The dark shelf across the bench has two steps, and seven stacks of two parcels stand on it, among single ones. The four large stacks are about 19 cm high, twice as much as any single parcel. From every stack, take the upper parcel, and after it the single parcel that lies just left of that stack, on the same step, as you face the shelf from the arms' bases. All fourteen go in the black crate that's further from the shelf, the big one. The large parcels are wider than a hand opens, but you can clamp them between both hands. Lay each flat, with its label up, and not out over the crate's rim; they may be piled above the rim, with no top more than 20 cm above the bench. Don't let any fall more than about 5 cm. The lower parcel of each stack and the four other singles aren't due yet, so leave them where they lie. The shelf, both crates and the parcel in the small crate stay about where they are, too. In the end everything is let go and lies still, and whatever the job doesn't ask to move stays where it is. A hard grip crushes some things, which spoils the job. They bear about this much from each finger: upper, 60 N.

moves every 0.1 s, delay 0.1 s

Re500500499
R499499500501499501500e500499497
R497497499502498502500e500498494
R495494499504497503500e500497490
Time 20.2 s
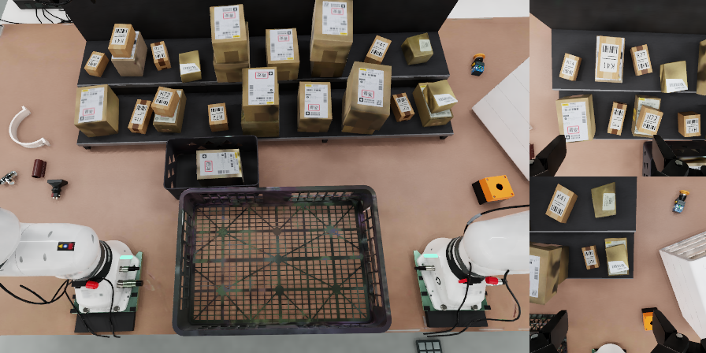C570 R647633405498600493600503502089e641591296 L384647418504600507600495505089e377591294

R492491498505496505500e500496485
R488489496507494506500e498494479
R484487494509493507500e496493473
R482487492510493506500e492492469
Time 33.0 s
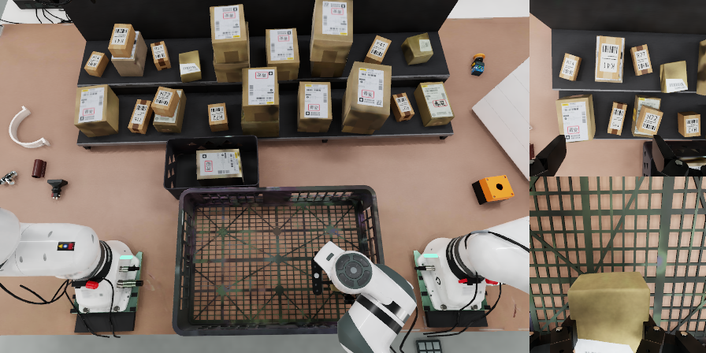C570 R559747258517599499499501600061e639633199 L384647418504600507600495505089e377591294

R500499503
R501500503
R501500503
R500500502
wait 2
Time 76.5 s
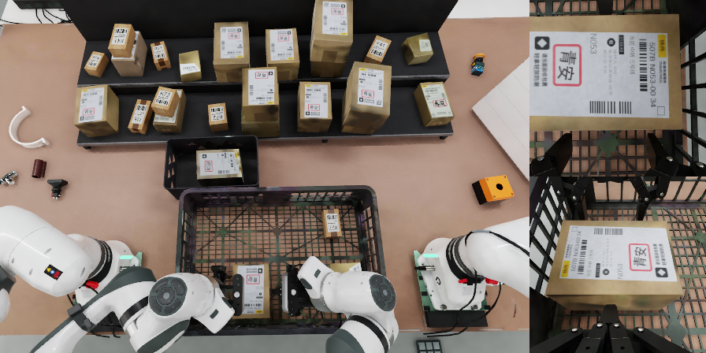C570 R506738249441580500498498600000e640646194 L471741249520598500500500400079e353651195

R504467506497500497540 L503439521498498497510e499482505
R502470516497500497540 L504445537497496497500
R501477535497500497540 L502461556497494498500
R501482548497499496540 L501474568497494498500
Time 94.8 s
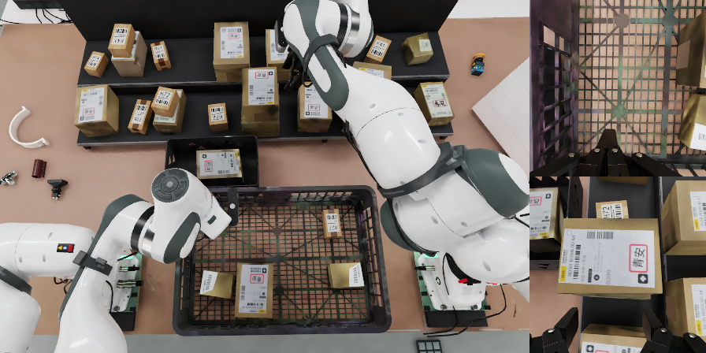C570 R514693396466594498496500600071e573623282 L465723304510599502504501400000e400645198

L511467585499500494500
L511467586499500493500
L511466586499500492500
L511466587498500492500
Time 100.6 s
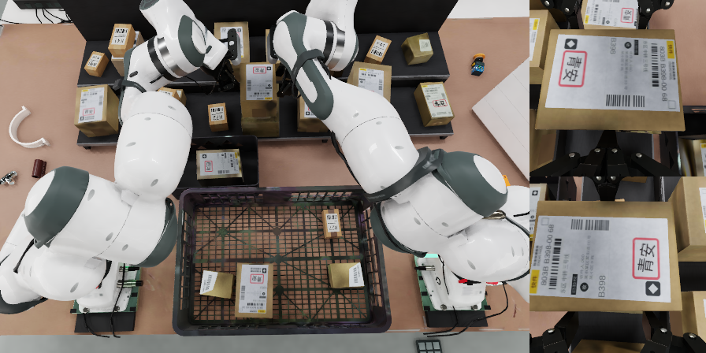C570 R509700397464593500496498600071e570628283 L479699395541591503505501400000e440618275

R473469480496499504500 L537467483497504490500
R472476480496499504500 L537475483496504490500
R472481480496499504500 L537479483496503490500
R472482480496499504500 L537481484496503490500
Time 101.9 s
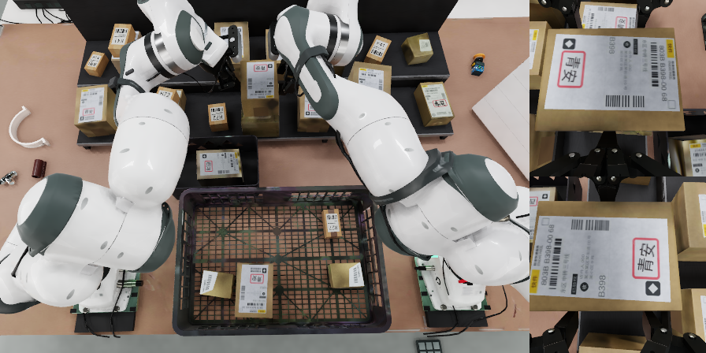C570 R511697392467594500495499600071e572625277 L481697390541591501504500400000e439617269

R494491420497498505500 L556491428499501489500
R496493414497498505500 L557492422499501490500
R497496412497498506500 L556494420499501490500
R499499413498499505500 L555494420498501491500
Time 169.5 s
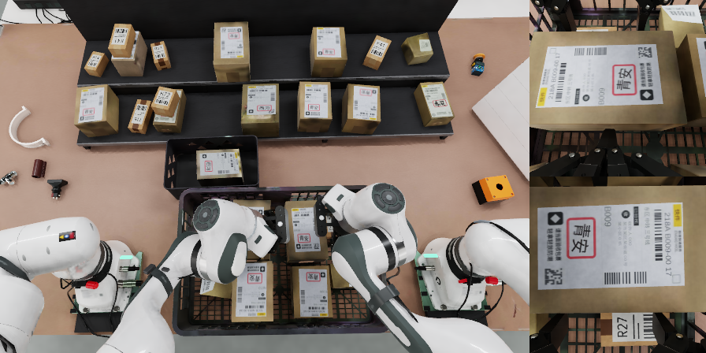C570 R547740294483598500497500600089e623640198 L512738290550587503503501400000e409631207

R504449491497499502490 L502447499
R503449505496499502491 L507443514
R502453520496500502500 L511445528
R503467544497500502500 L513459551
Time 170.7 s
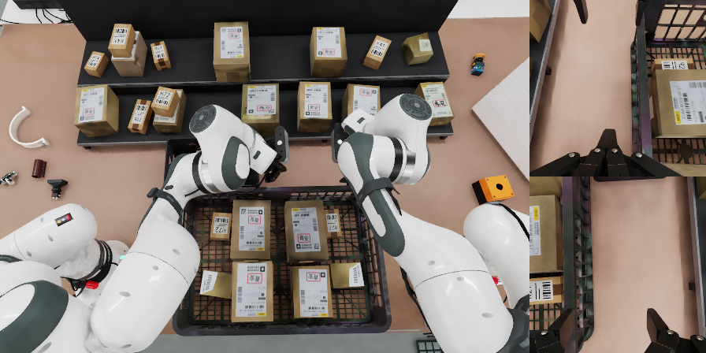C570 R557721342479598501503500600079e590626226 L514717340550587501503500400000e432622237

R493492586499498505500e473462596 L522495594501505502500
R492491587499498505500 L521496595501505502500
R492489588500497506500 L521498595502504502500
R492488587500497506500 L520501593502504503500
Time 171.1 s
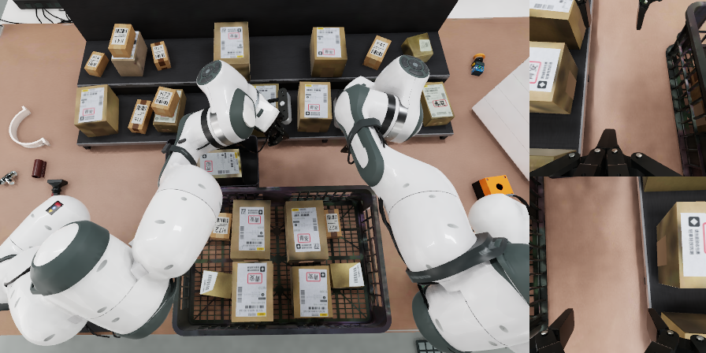C570 R560722366479598500505501600079e579621251 L517715366552586499501498400000e443625258

R493487587501497506500 L518505591503504504500
R493486578502498506500 L517509581503504506500
R492485569502497506500 L516513572503504507500
R490484552502497505500 L514514555503504507500
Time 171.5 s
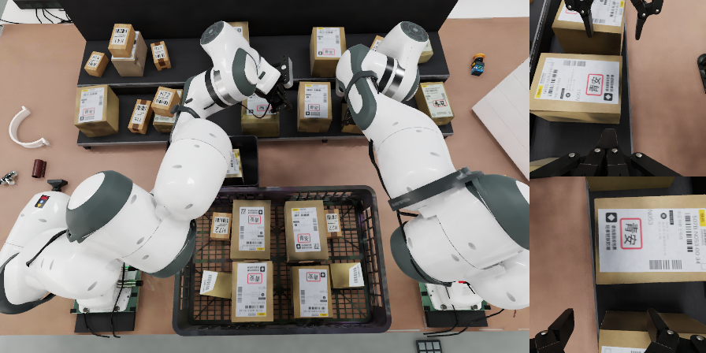C570 R563723389476597501507501600079e575620272 L519713389553585498499498400000e447630277

R488483538501496504500 L512514542502503507500
R487483523501496504500 L510512526502502506500
R487483514501496503500 L509510516501501506500
R488483508501496503500 L508508510501500505500
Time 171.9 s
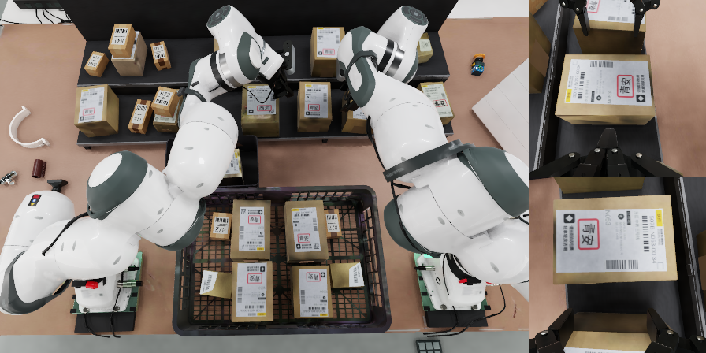C570 R563723397475597500507501600079e574621281 L521715398552586498497499400000e449635286

R489484506501496503500 L506507508501500505500
R489484506502496503500 L504507509501500504500
R490484507502496503500 L503507509501500504500
R491485506501497503500 L504506509501500504500
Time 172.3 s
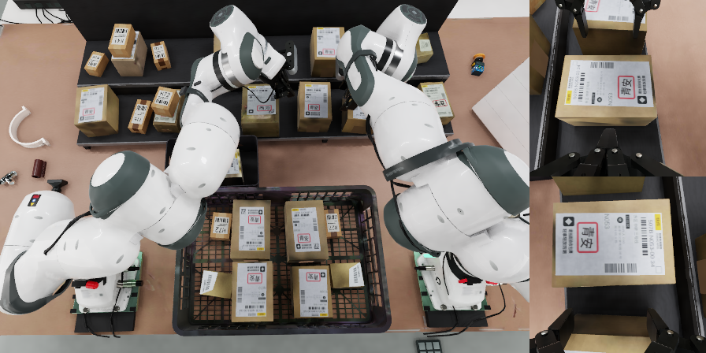C570 R561722398475597501505501600079e575621282 L521716398550586498497499400000e449636287

R495487504501498502500 L505504507
R498491502 L505501504
R500495500 L504499501
Re504495501 L502497499
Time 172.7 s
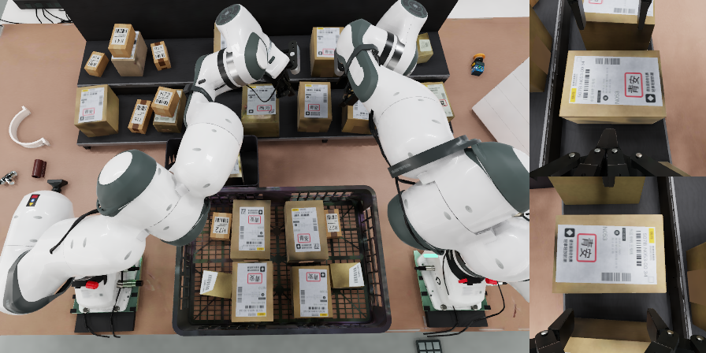C570 R559718399472596501503500600079e576619283 L522718400548588499497500400000e450639289

R501502499 L500496499
R501504499 L499496499
R500504499 L499497499
R500504499 L499497498
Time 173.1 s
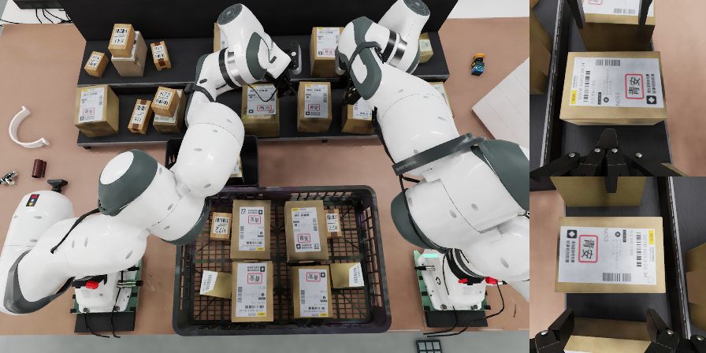C570 R559718399472596500503500600079e577618283 L523718400548588499497500400000e450639289

R501504500 L499497498
R502503501 L499497498
R502502501 L499497498
R502501501 L499497498
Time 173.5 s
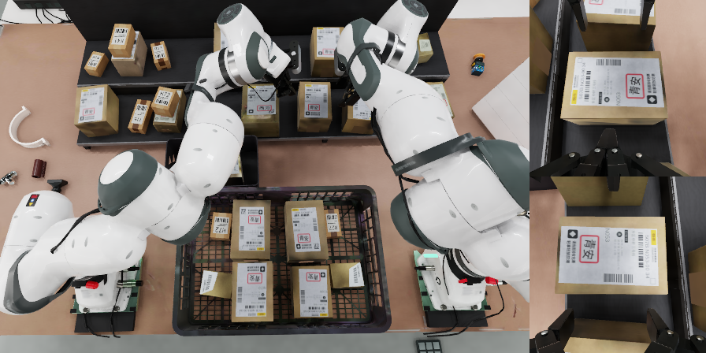C570 R559719399473596500503500600079e577618283 L523717401548588499497500400000e450639289

L499498497
L499499498
L499500498
L498501498
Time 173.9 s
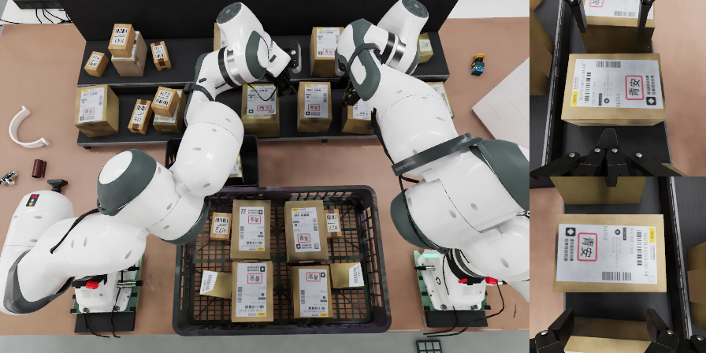C570 R560719399473596501503500600079e577618283 L523717400548588499497500400000e450639289

L498501498
L499501498
L500501498
L500500498
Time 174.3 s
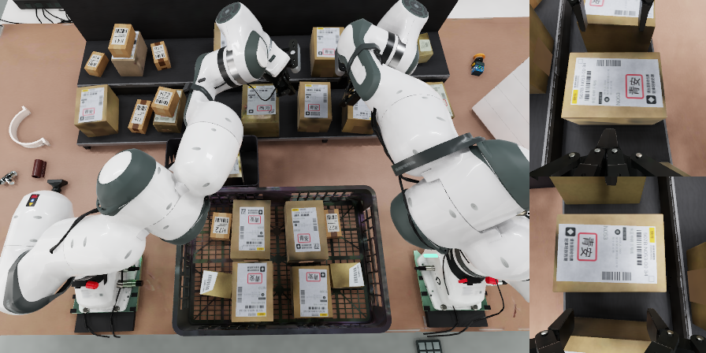C570 R560719399473596501503500600079e577618283 L522717400548588498497500400000e450638289

hold
hold
hold
hold
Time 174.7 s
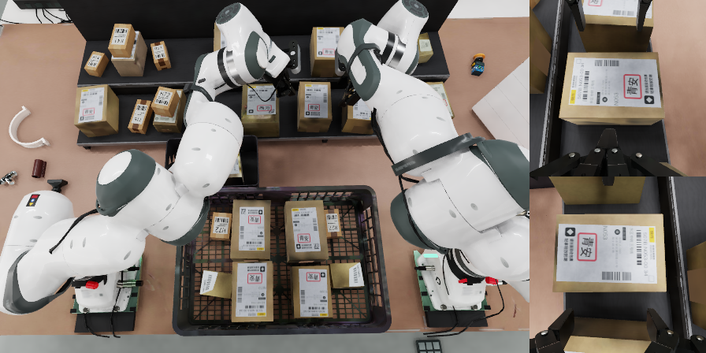C570 R560719399473596501503500600079e577619283 L522717400548588498497500400000e450638289

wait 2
R498511502 L503511503
R497522504502500500500 L505522505502501499500
R496534505 L506537506
R497543505 L506548508
R498540507 L505545510
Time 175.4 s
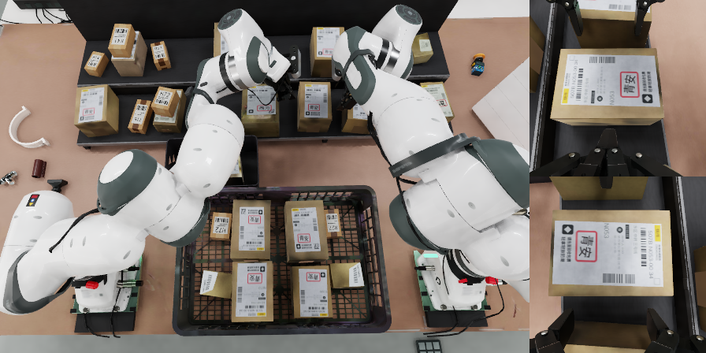C570 R558726398474597501504500600079e576620284 L523723398548588497496499400000e451640289

R501534509 L506539512
R499522511 L509525513
R495513512 L513513513502499498500
R489506512502499502500 L518505511502499497500
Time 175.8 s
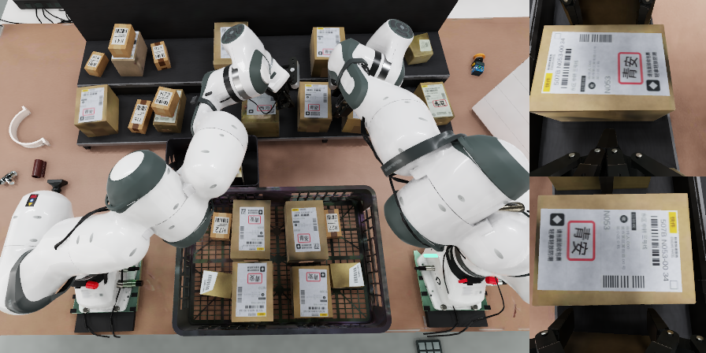C570 R558733397474597501504500600079e575622285 L523732398547588497496499400000e452643290

R484502512 L522502510501499497500
R479499511501499503500 L526500508501499496500
R475498509501499504500 L529499506500498495500
R470496507500500505500 L532497504500498495500
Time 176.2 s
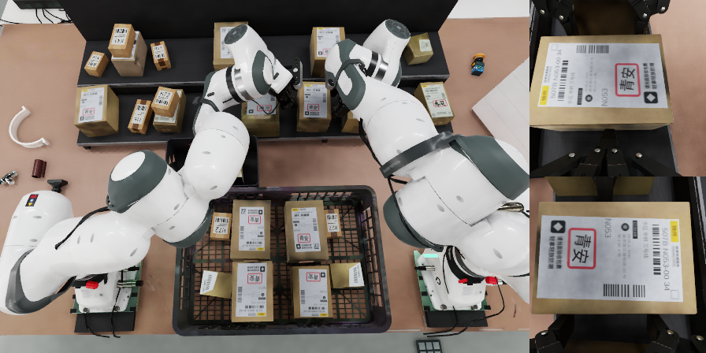C570 R555732397473596501503500600079e575622285 L526731397548588497495500400000e452643290

R463494505500499507500 L537495501499498494500
R464484502499499507500 L536485499499499494500
R464474499498499507500 L534476497498499494500
R463463497498499507500 L533465495498500494500
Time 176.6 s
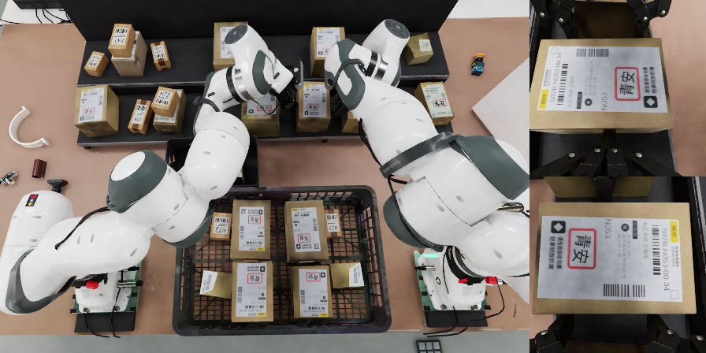C570 R555732398473596501504500600079e575622285 L526730398548588498496500400000e452643289

R462456494497498508500 L533458492498500495500
R462457492497498508500e511484493 L532459490498500495500
R462462492497498508500 L532464489498500495500
R462471491497498508500 L533473489498500495500
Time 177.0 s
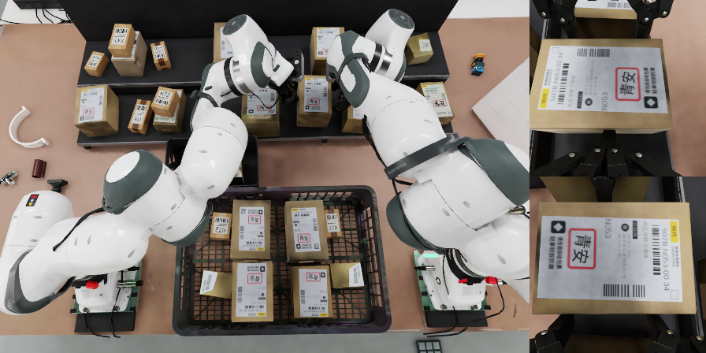C570 R555724398473596502504499600079e576620284 L526722398548588498496500400000e451641289

R462478492497498508500 L533481489497500495500
R462483492497498508500 L532486489497500495500
R462485492497498508500 L533488489498500495500
R463486492497498508500 L533489489498500495500
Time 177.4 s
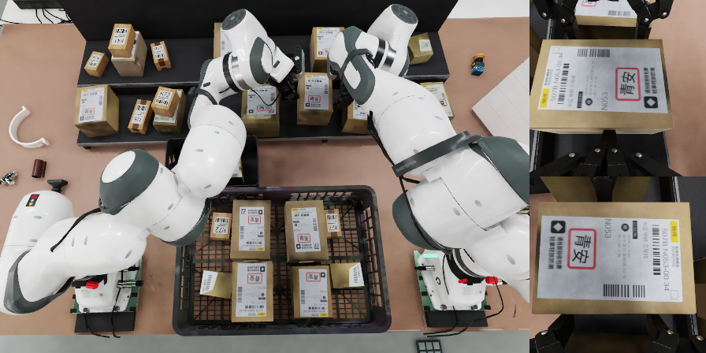C570 R555722398473596501504500600079e578618283 L526720398549587498496500400000e450639289

R463485492497498508500 L533489489498500495500
R463486492497498508500 L533489489498500495500
R463486492497498508500 L533489489498500495500
R460477492498498508500 L534481486498501495500
R457468492498498508500 L536473482498501495500
R457455487498498508500 L534459477497501495500
R458444483498498508500 L532448472497501494500
R458438471498497509500 L531441461497500494500
R458437460497497509500 L529439451497500493500
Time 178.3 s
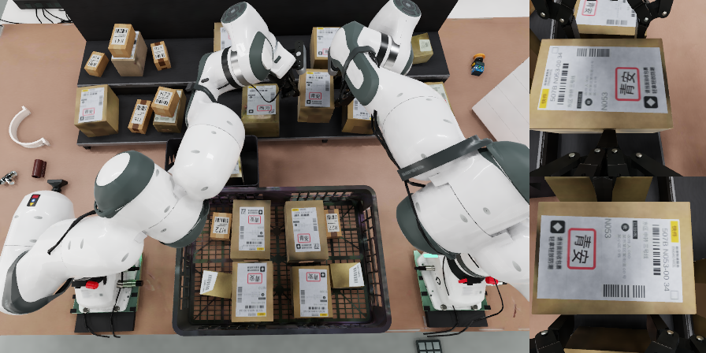C570 R555712396474597502504499600079e580615278 L525711397548588498495500400000e449635285

R459447445497497507500 L529446436498500493500
R460457434498497506500 L528454425498499492500
R461470425499498504500 L526467417498499492500
R462480422500498503500 L526475413498498492500
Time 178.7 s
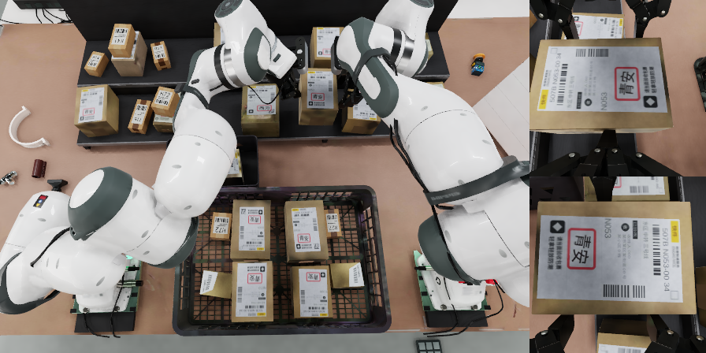C570 R554701382475597501503500600079e585610265 L524699382548588498496500400000e446627272

R462486421501498503500 L526481412499498491500
R461488423502498504500 L527482414499498490500
R461488424503499504500e519518424 L528482416499498489500
R460486425503499504500e521523424 L529480417499497488500
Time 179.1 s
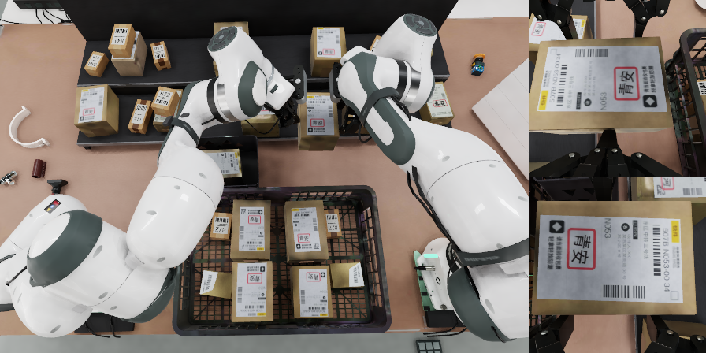C570 R552702360478597498501502600079e592609246 L522700359548588498496500400000e439621253

R461485426504499505500 L529478419499497488500
R462483426504499505500 L529476420499497488500
R464482426503499506500 L529476422500496488500
R465482426504499506500 L528476424501496489500
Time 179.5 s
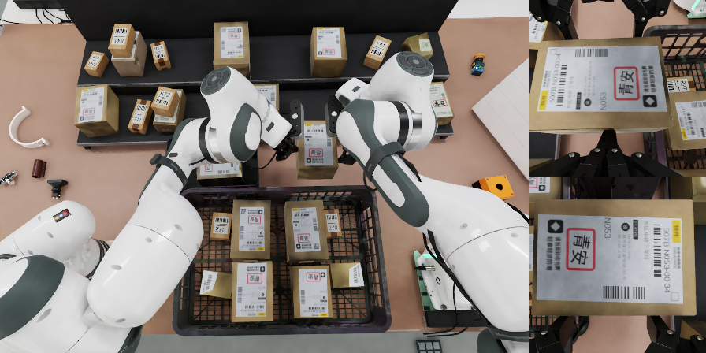C570 R550703338482598498500502600079e601614228 L520702337549587499498500400000e428617236

R466482426504499507500 L527475425502496489500
R466482426504499508500 L527474425502496490500
R468481426504499508500 L527473425502496489500
R469481426503499508500 L527472425502496489500
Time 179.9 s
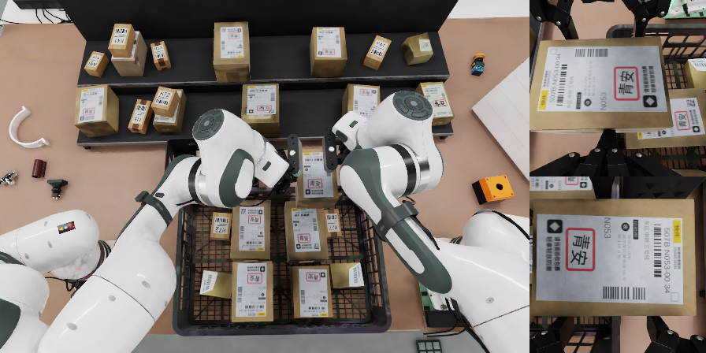C570 R549704317485599498499502600079e614622212 L519703315550587499499500400000e415617223

R470481426503500509500 L527472426502496489500
R471482427503500509500 L527472426503496489500
R472482427503500510500 L527472427503497490500
R473483427503500510500 L527471427503497489500
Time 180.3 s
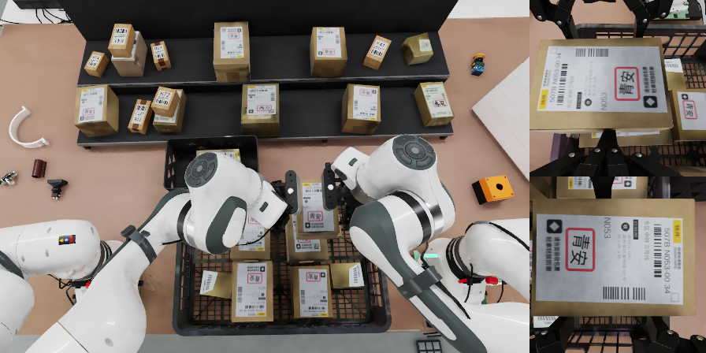C570 R548704295487599498498501600079e630631202 L518703293551586499500499400000e402619213

R474483429504500510500 L527472427503497490500
R475483430504500510500 L526473427503496490500
R474485433504500510500 L526474429504496490500
R474487436504500510500 L525476431504496491500
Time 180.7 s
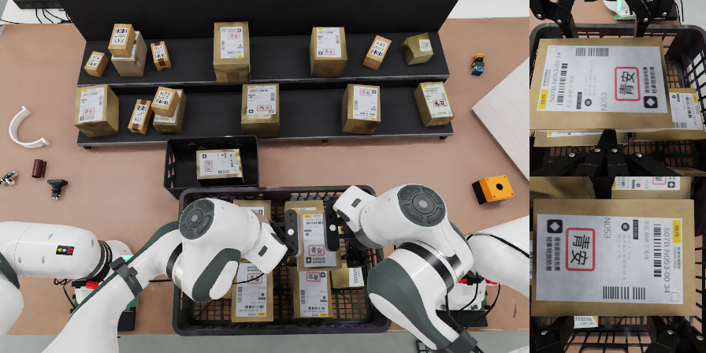C570 R548704274487599499498500600079e647639197 L518703272551586499501499400000e389623205

R474490442503500511500e540534495 L526479439505497491500
R473492448502500511500e534526499 L527481447504497491500
R474499455502500510500 L528489453503497491500
R476506460501500510500 L530496456502497491500
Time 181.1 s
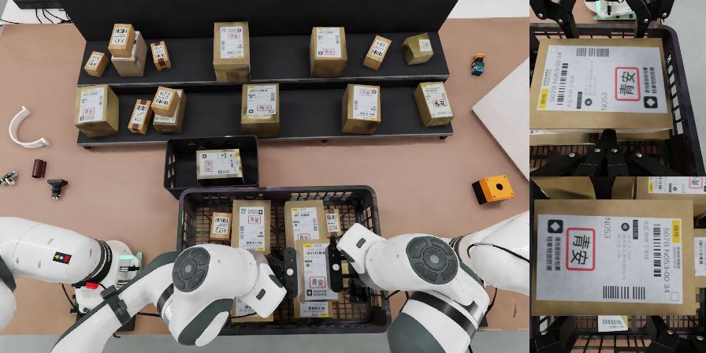C570 R547705258485599501498499600079e660644197 L517705255552586501501500400000e380628201

R477514469500500508500 L531505467502497491500
R478520476499500508500e507511499 L531510476502498491500
R478517486499500508500e502508498 L532508488503498491500
R479513492498500508500 L533504495503498491500
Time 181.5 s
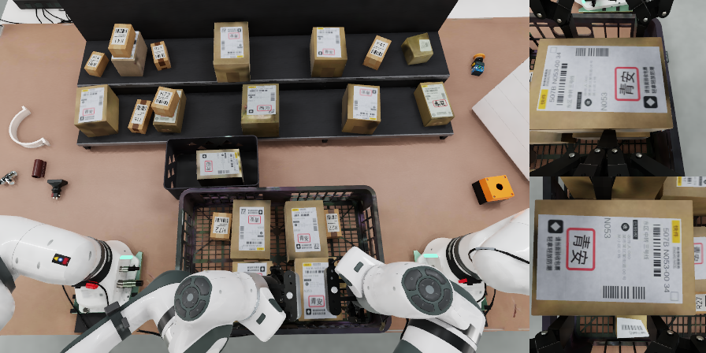C570 R547713250485599501497499600079e665646198 L517713247552586501501500400000e378631199

R480509494497500508500 L534500499502499491500
R480508495497500507500 L535498500502499491500
R480508495497499507500 L534498499502500491500
R480508495497499507500 L534499499503500491500
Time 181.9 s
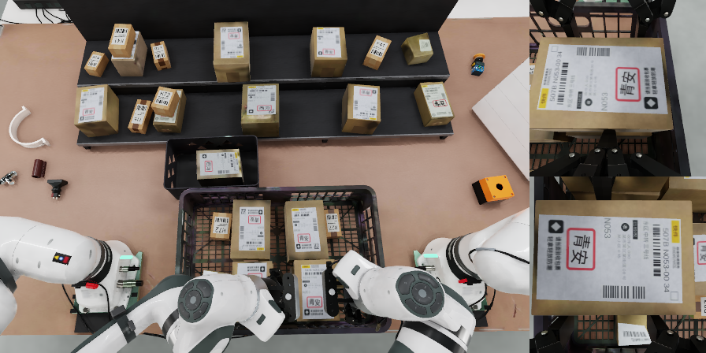C570 R547719250485599501498499600079e665647198 L517719248552586501502499400000e379633198

R480503495497498507500 L533494498503500491500
R479498495497498508500 L533490498503500492500
R478494495498498508500 L531489498503500492500
R478493495498498508500 L531488498503500493500
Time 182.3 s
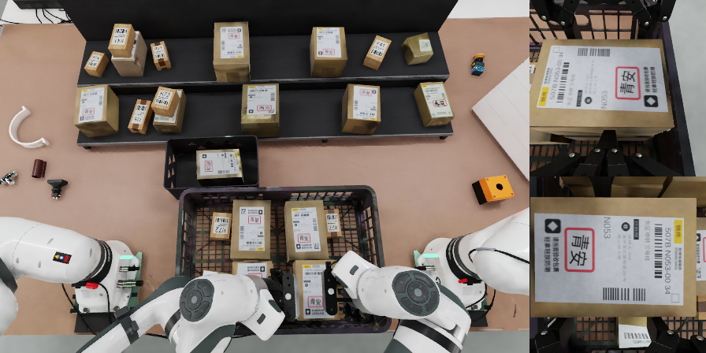C570 R548721250486599501498499600079e666647198 L517720248553585501502500400000e380634198

R478493495498498508500 L531488498503500492500
R478493495498498508500 L531488498503500493500
R478493495498498508500 L531488498503500493500
R478493495498498508500 L531488498503500493500
R483495495498498507500 L527491499503500494500
R488497495497497505500 L523493499502500495500
R495497496497498504500 L515494499502500496500
R502497497497498502500 L507494499502500497500
R507495498498498502500 L501491499502500497500
R511492498498498501500 L496488499
R510485497 L495479498
R508478496 L496469497502499497500
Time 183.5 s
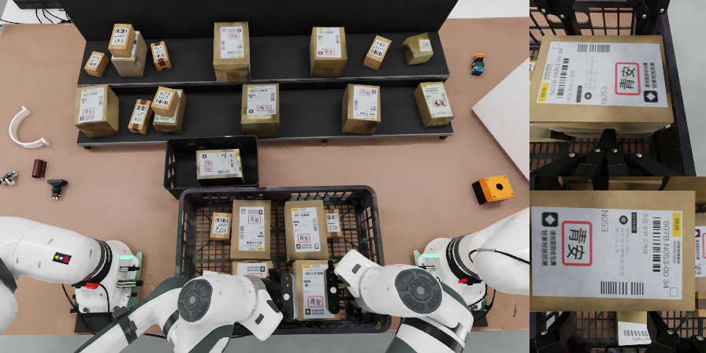C570 R550721250486599500498499600079e667646199 L515720247552585501502500400000e378634198

R505468496 L499459500
R504461497 L501454502
R504461508499502500510 L501462517500497499540
R504463517499504500510e494495499 L499471532500495500540
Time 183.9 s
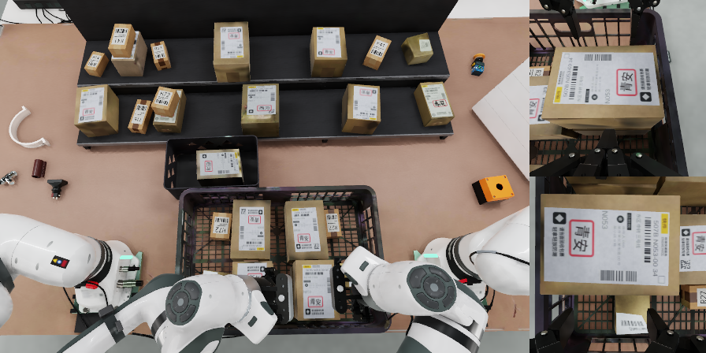C570 R552712252486599500498500600080e669644200 L513710249553585502501502400001e374632199

R508468533499507499509e485495496 L495483553499493501540
R512473547499510498500 L492490568499493501540
R515476559498513498500 L489494578500493501540
R516477564497514497500 L488495582499493502540
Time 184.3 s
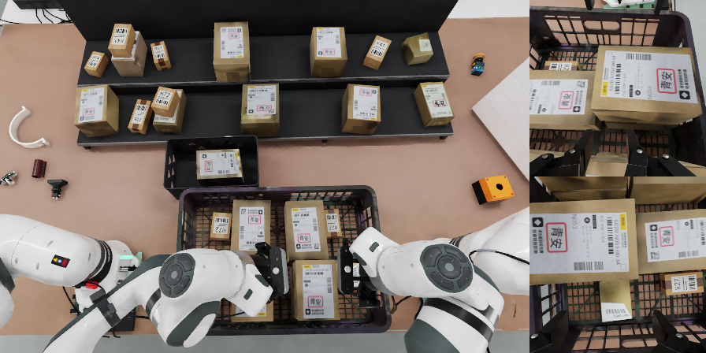C570 R555705264487599503508498600089e665641200 L508708267551586506509502400052e378630200

R516477565497513497500 L485494580499492502538
R515477565496512497500 L483493579498491502525
R514476564496512498500 L480493576498490503512
R512476564496512498500e432477504 L477493575498489503500
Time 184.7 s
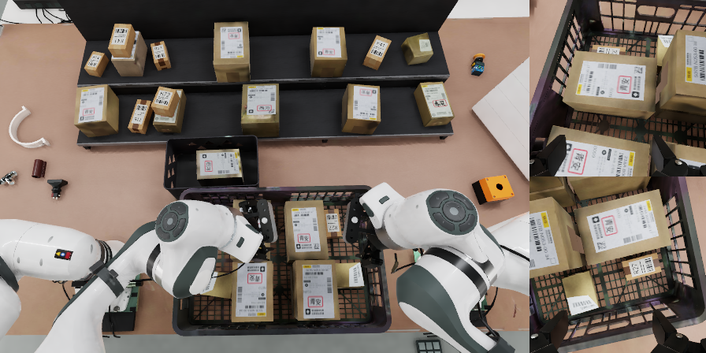C570 R561700286491599505524498597089e652637199 L500710293545588511519502402089e388626203

R511474565496512498500e428474510 L474493574498487504500
R509472567497512498500 L471492573498486504500
R509470568497512498500 L468492571498484504500
R508469569497512498500 L465491569497483504500
